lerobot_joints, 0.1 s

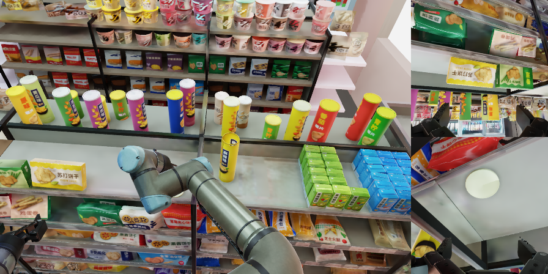R joints 121 -55 70 -128 -124 53, 699 93 113, 56 -31 -77, 48 87 0, 87. L joints 89 -120 145 -177 -75 -7, 419 497 204, 85 26 -46, -29 96 1, 88. Camera 2 6 939, 72 -3 -69, -1 -100 3
{"right_j1.pos": 120.6, "right_j2.pos": -54.7, "right_j3.pos": 69.9, "right_j4.pos": -128.3, "right_j5.pos": -124.0, "right_j6.pos": 53.2, "right_grip.pos": 100, "left_j1.pos": 89.4, "left_j2.pos": -120.0, "left_j3.pos": 145.0, "left_j4.pos": -177.2, "left_j5.pos": -74.9, "left_j6.pos": -7.5, "left_grip.pos": 100}

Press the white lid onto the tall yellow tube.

{"right_j1.pos": 120.5, "right_j2.pos": -52.3, "right_j3.pos": 73.0, "right_j4.pos": -133.9, "right_j5.pos": -123.9, "right_j6.pos": 53.2, "right_grip.pos": 100, "left_j1.pos": 89.4, "left_j2.pos": -120.0, "left_j3.pos": 145.0, "left_j4.pos": -177.2, "left_j5.pos": -74.9, "left_j6.pos": -7.5, "left_grip.pos": 100}
